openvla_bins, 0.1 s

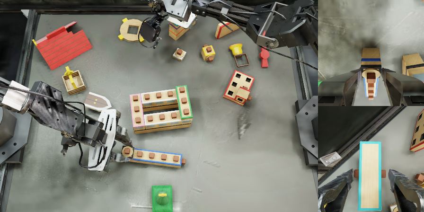R 75 -275 946, 35 1 94, 72 63 -28, 54. L -83 120 809, 41 39 83, 12 -92 37, 30. Camera 839, 0 -38 -92

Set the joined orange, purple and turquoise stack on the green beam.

128 128 128 128 128 128 254 128 128 128 128 128 128 0
